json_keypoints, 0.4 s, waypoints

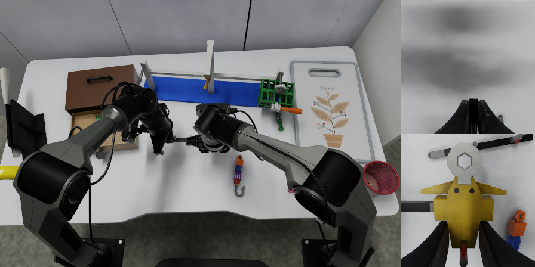R 293 -10 85, 17 0 -98, 1 -100 0, 26. L 317 123 86, -1 -17 -99, 100 -1 0, 8. Camera 3 -5 844, 40 4 -92, 0 -100 -4
{"right": {"points": [271.8, -9.8, 202.8, 292.5, 13.4, 84.6, 293.0, -33.1, 84.7]}, "left": {"points": [317.9, 142.9, 204.1, 331.0, 122.4, 85.8, 303.5, 122.7, 85.9]}}

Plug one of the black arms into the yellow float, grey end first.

{"right": {"points": [271.9, -6.3, 204.6, 294.9, 6.6, 87.1, 295.3, -13.4, 86.7]}, "left": {"points": [317.8, 139.7, 203.9, 327.5, 118.3, 85.8, 307.5, 118.5, 85.9]}}
